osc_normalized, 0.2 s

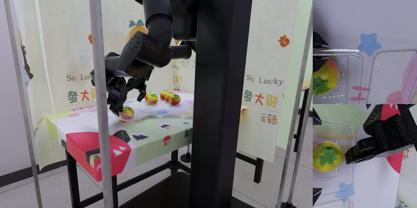R 254 145 93, -9 58 -81, 99 15 0, 98. L 245 227 47, 39 -32 -86, 14 -90 40, 12. Camera -656 837 404, 69 -67 -28, -69 -72 0

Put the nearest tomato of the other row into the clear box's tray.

[-0.003, 0.009, 0.006, 0.039, 0.010, -0.043, -0.82, 0.000, 0.000, 0.000, 0.000, 0.000, 0.000, 0.90]
